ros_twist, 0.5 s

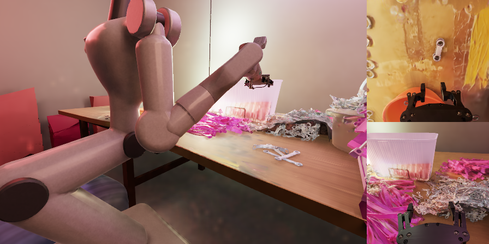R 461 -310 244, 92 28 -27, 30 -95 2, 70. L 353 328 100, 0 0 -100, -100 2 0, 32. Camera -311 -681 244, 66 72 -20, 74 -67 0

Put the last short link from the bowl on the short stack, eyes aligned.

right_twist: {linear: {x: 0.000, y: 0.000, z: 0.000}, angular: {x: 0.00, y: 0.00, z: 0.00}}
right_gripper: {position: 0.070}
left_twist: {linear: {x: 0.106, y: 0.240, z: -0.018}, angular: {x: 0.00, y: 0.00, z: 1.05}}
left_gripper: {position: 0.032}
